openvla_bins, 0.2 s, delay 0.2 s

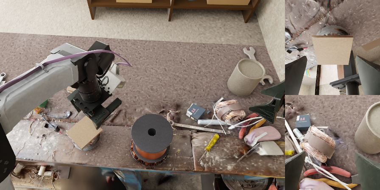R 374 14 681, -70 -31 65, 68 -59 45, 87. L -167 68 674, 1 50 86, 74 57 -34, 86. Camera 715, 0 -55 -84

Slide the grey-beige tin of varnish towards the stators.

143 122 143 129 130 127 255 128 128 128 128 128 128 255
